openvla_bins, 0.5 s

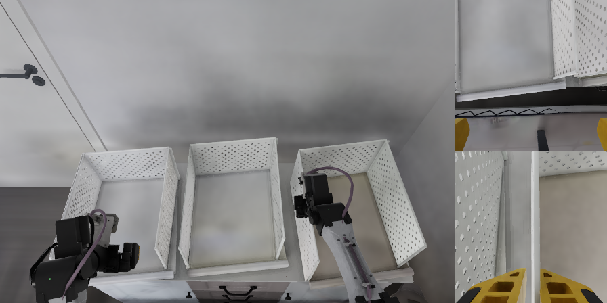R 250 163 1010, 3 2 100, 100 -4 -3, 6. L -296 255 811, 5 13 99, 100 1 -5, 94. Camera 1155, -3 -58 -82

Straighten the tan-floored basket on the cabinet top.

135 99 146 129 144 155 0 128 128 128 128 128 128 255
